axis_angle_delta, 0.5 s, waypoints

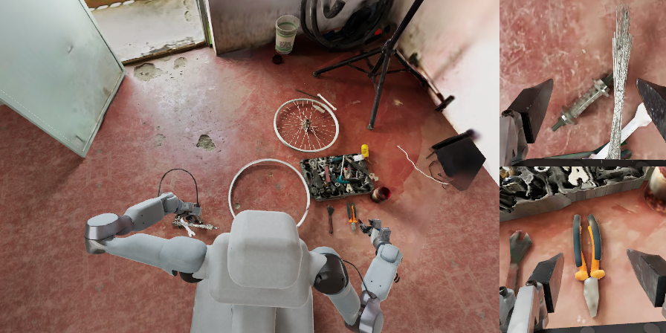R 293 -618 153, 68 0 -73, 0 -100 0, 58. L 264 340 141, 2 -34 -94, -100 3 -3, 71. Camera -21 31 1557, 40 2 -92, 6 -100 0

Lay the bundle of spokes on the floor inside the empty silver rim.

right position: 0.0 0.0 0.0; rotation: -0.80 -0.43 0.43 0.1; gripper: 5.8
left position: -3.9 5.0 0.1; rotation: 0.70 0.64 -0.32 3.0; gripper: 7.1
